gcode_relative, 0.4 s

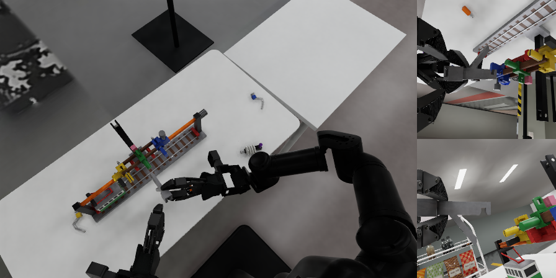R 454 -7 243, 53 82 20, -24 37 -90, 21. L 410 39 271, 56 -74 -37, 24 -28 93, 43. Camera 242 6 1053, 28 -27 -92, -69 -72 0

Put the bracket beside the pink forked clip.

T1 G91 G1 X0.0 Y0.0 Z0.0 A0.0 B0.0 C0.0 S0.0
T2 G91 G1 X5.2 Y-6.1 Z-2.7 A0.0 B0.0 C0.0 S42.9
